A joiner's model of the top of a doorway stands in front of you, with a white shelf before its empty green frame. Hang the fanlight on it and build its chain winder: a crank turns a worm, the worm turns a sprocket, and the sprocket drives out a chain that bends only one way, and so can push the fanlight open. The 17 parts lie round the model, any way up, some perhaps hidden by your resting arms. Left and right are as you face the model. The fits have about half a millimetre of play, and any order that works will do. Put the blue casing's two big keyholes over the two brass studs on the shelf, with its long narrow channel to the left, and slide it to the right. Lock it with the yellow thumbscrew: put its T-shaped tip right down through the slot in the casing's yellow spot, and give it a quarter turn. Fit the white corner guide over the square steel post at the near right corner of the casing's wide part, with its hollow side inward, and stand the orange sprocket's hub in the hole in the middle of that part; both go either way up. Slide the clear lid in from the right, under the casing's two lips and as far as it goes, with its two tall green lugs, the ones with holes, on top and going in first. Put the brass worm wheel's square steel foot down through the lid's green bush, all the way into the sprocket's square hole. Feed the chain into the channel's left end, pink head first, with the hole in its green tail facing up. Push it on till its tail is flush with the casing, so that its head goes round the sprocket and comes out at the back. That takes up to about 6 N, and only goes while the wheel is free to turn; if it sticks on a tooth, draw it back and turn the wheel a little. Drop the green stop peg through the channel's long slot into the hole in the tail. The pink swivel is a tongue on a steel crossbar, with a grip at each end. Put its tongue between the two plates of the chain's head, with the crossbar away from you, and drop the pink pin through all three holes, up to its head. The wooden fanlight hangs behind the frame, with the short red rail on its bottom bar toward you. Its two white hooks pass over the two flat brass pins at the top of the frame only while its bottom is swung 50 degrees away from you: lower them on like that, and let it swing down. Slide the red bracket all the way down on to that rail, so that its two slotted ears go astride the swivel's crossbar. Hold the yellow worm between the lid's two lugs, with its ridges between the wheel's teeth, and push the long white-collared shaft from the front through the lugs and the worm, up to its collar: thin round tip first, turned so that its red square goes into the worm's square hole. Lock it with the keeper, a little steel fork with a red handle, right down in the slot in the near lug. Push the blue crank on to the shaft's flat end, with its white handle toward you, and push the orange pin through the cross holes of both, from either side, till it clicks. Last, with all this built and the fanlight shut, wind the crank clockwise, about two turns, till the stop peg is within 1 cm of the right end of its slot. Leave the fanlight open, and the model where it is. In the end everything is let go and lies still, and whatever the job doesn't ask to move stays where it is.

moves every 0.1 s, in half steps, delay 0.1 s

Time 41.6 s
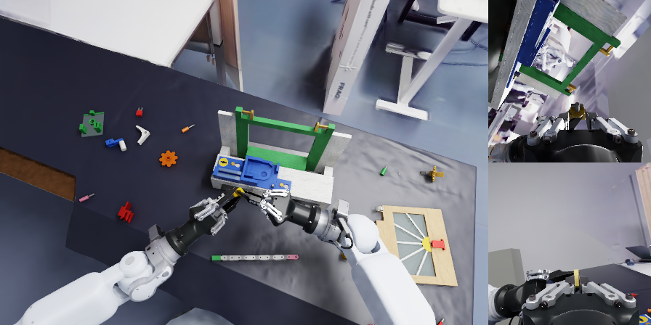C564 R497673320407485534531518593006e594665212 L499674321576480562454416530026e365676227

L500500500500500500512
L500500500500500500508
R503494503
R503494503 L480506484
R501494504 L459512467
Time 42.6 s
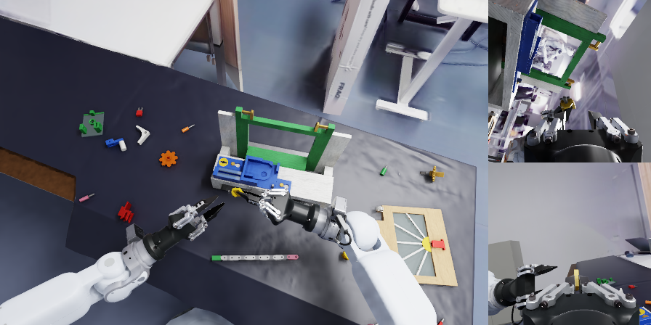C564 R496676322406494532531517594006e593662216 L487676317582479552466407515036e354662229

R470534575495490441495 L453508537553518537500e477456546
R471532582493488437495 L453508537553518537500e482458540
R471532584495488436495 L451508536553518537500
R471536582495488436495 L451508537553516537500
R471536582493488435495e425420633 L453508537552516535500
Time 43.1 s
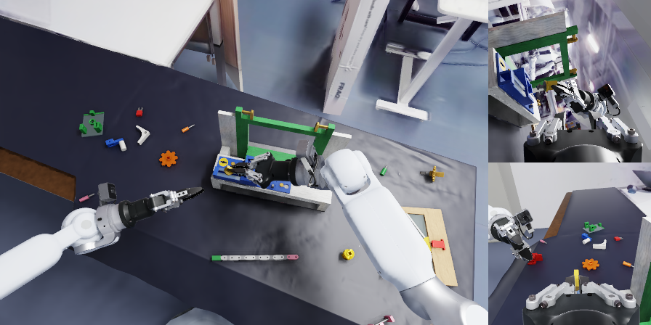C564 R488686342415547522528506596006e589648243 L476677323595489528497405470036e348650241

R477536569494490445495 L453506535552518535500
R481532557496492457495 L451506537553518537500
R499534530496498476495 L450504540553516537500
R501522510498500494495 L451502537552516535500
R507522502 L453504535552518535500
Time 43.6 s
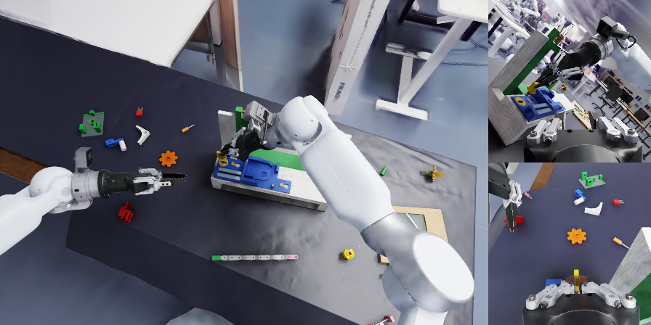C564 R483694355436576515523500597006e573634265 L464679331599512511516433428036e345638251

R501518497 L453504537552518535500
R497512497e501490502 L451504537552518535500
R499508496e503486503 L453504535552518535500
R503504497 L459502529544514530500
L467502522535512524500
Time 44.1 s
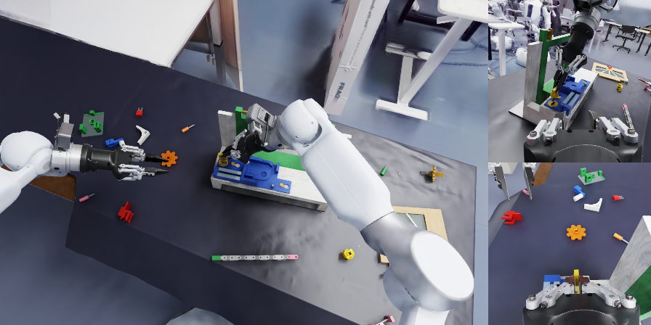C564 R484697355437576515523501597006e573634265 L452681339592539507516480403036e344629255

L478504516525510519500
L485500511519506513500
L491500505511502507500
L496504499e499502498
L499506498e501512497
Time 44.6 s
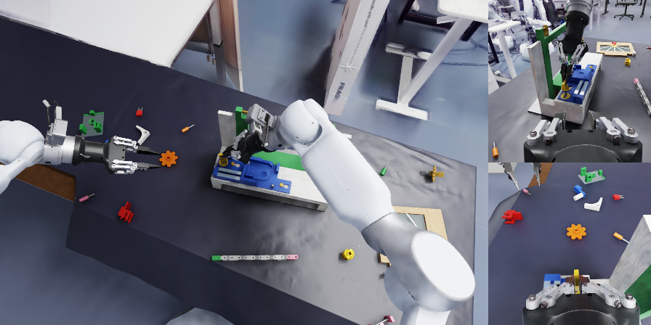C564 R484697355437576514523501597006e573633265 L448681343587548510511500401036e344623256

L499504498
L499504498
L499504498
hold
hold
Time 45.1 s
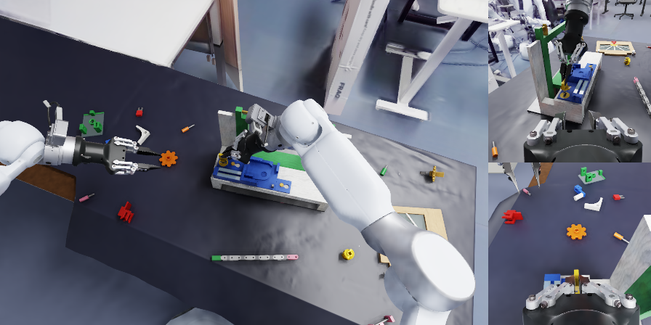C564 R484697355437576515523501597006e573633265 L448682343587548510511500401036e344624256

hold
R498506501
R498512501
R498512501
R497510499
R497508499
R499508498
R499508498e499492503
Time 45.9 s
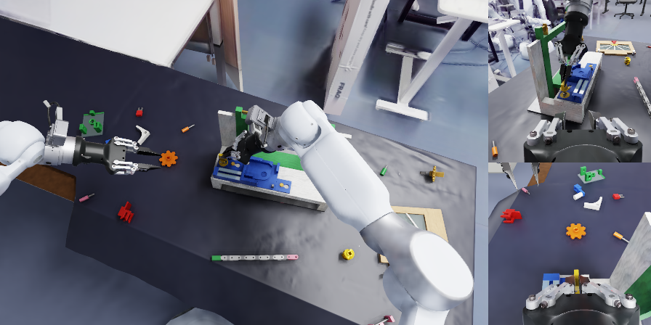C564 R484698355437576515523500597006e573634265 L448682343587549510511500401036e344624256

R499508498e499490504
R503510501
R501514502
R500516500
R499520498
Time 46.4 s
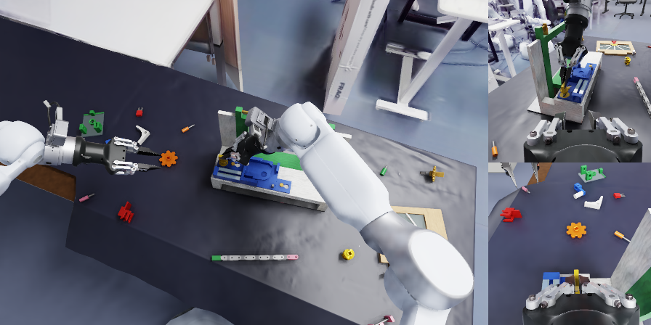C564 R483700355436576515523500597006e573633265 L448682343587549510511500401036e344624256

R500518500
R500516500
R500512500
R500512500
R500510500
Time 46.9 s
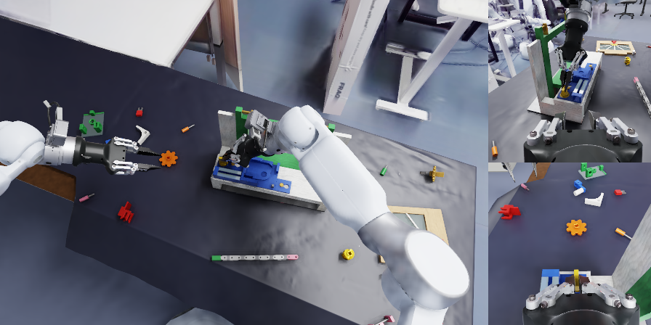C564 R483703355436576515523500597006e572634265 L448682343587549510511500401036e344624256

R502506499
R502506499
R500506500
R500506500
R502506499
R502506499
R502506499
R500506500500516500494
R501504502500532500494
R501504502500538500494
R501504502500538500495
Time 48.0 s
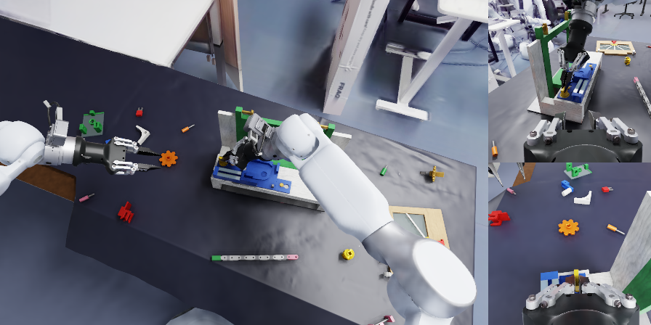C564 R483703356439576524538501593006e576637262 L448682343587549510511500401036e344624256

R501504502502538499495e525512475
R501502502502538499495e528466489
R503504501503536497495
R503504501503534497494
R503502501501536497494e504484501
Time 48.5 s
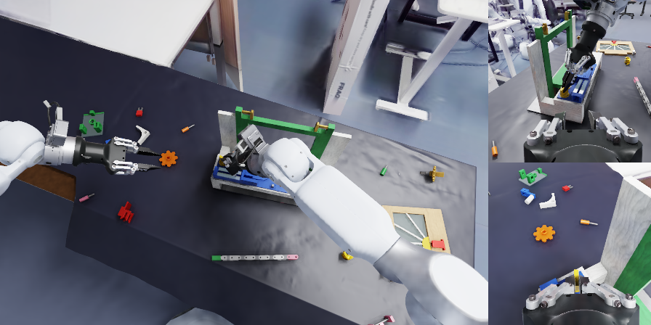C564 R484703357451575544568502573006e581637257 L448682343587549510511500401036e344624256

R503502501501536497494e497500503
R503502501501536497494
R503502501502538499494
R503500501502538499494e482514510
R503500503501538502494e479498518
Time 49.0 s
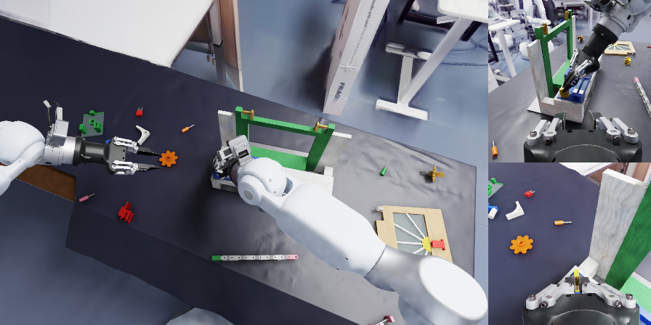C564 R484703357470576558589501545006e579640258 L448682343587549510511500401036e344624256

R503502503500536500494
R503502503500538500494
R503502503500538500494
R503500503500538500494e458508527
R503500503500538500494e456506525
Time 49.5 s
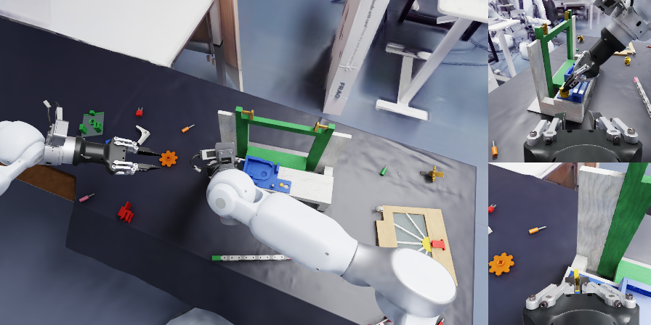C564 R485703358492576565599501511006e571644262 L448682343587549510511500401036e344624256

R503502503500538500494
R503502503500538500494
R505502503500538500494
R503502503500522500494
R501502504500506500494e494492506
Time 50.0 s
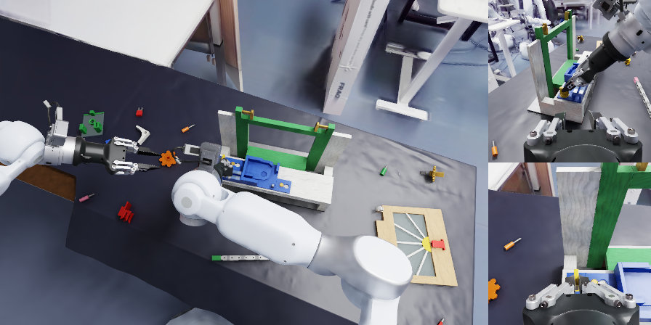C564 R486703358514575564598501479006e559647268 L448682343587549510511500401036e344624256

R503500503e503490503
R503500503
R503502503
R503502503
R503500503
R503500503
R501500504500500500514 L497510528501504508488
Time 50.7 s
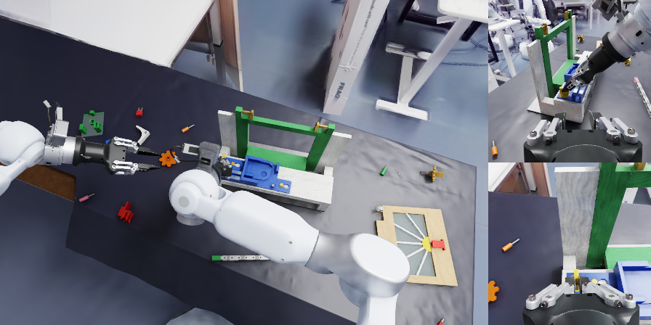C564 R486703358515575564597501477006e558646269 L448682343587549510511500401036e345626257

R501500502500500500509 L495518554504508518488
R501500502500500500506 L499512597508510525491
R497498499e504470511 L492514621510514535500
R494480483e508460512 L492516625510514537500
R495460472 L485520617512514540500
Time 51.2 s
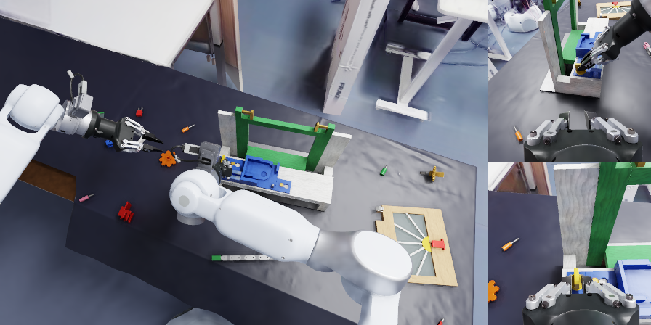C564 R487703358515576564597501477015e560644269 L445690361572569503499506400024e358643273

R504458456503490501500 L473528602511518545500
R521458451505484503500 L467532591512520547500e573450591
R566462440510468505500e636454427 L460536583511518551500e566442577
R590466430515452508500e680450370 L450540576512518555500
R619474420516450503500 L455540566512520553500
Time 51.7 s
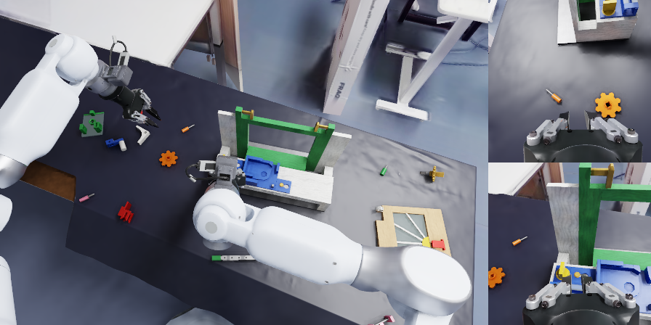C564 R496692347501571570600504495015e578636258 L436700385536593503478512403024e379637297

R604476414514448504500 L451540563510520554500
R609474417514450504500 L444540540510520554500e546466531
R615474421513452506500e573452279 L437540519512520553500e518472515
R619476422513452506500e540456294 L430536500510518549500
R626474422515450506500e516458322 L447530486507516540500
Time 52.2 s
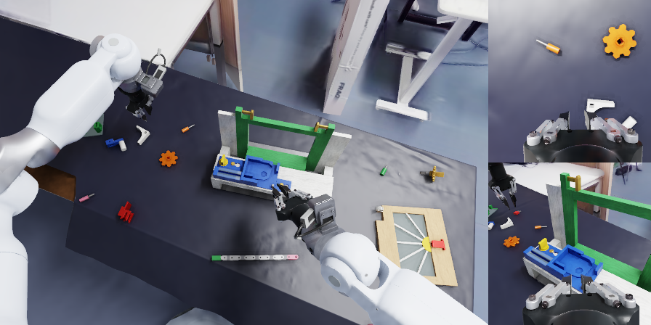C564 R522685327464560572590504542015e610624209 L421710396489599512456506410024e391630306

R620476430515454506500e502466367 L462522487505512528500
R612480439512460504500e496478406 L471520489502508518500
R586486461509474501500 L484510495501504508500e494478502
R555488481505486503500 L492504496e497472503
R518490492503492503500 L490492501
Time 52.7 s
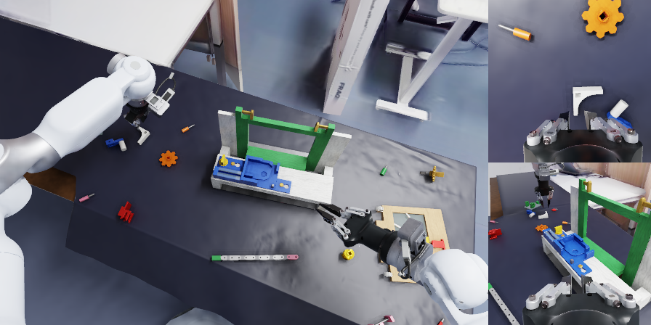C564 R545681312439552560571501571015e611618183 L414715394473595516448500414024e389629305

R509492501 L494496502
R496492501
R494492502
R494492502
R494492502
R496494501
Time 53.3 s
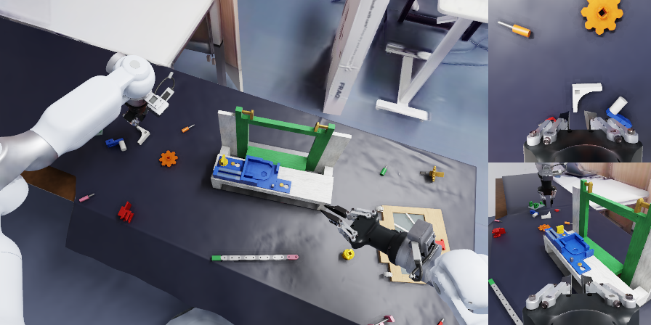C564 R548680312438551560570500572015e611617182 L413714394472595516448500414024e389627305

R496498499
hold
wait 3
L493520504501500502500
L489536510
L487542506
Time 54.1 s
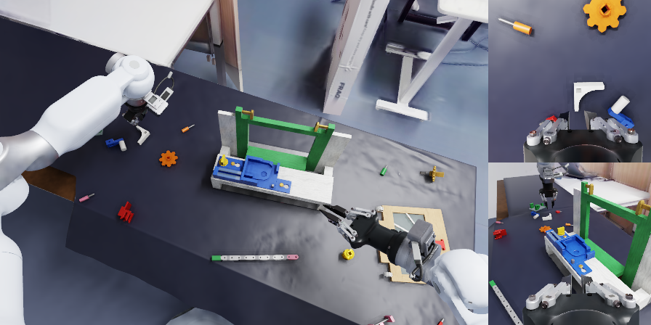C564 R547680312438551560569500572015e611617182 L413716396472594517448500414024e389628306

L489534504501500502500
L491526503
L492524503e510494505
L494518502e511490507
L492510503
